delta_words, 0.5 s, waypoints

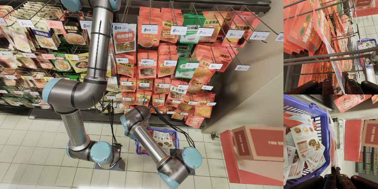R 155 1518 358, 89 41 -19, 40 -91 -8, 2. L -135 471 761, 40 90 17, -10 23 -97, 22. Camera 1941, 2 85 53, 100 -2 0

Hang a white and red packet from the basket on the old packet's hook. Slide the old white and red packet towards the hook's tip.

R left 86 up 90 away 45 tipaway 4 cw 4 tipleft 17 close 1 L left 22 up 80 near 24 tipaway 14 ccw 2 close 1
